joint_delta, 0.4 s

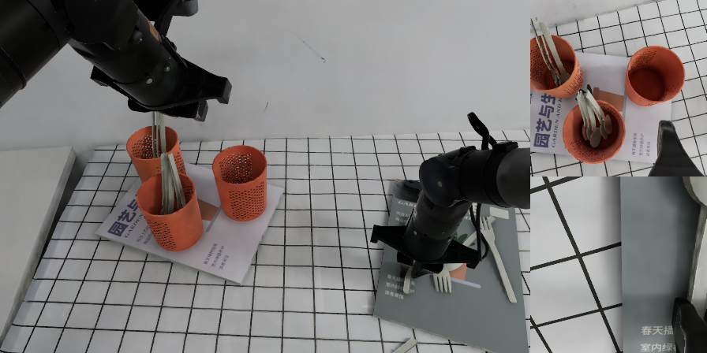R joints 19 107 -59 0 46 41, 301 -185 20, 0 0 -100, -34 -94 1, 9. L joints -30 92 -100 7 70 -13, 371 126 300, 52 -15 -84, -27 -96 0, 26. Camera 2 24 580, 67 3 -74, 0 -100 -4

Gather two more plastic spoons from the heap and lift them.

R385408503522541319491 L500500500500500500501
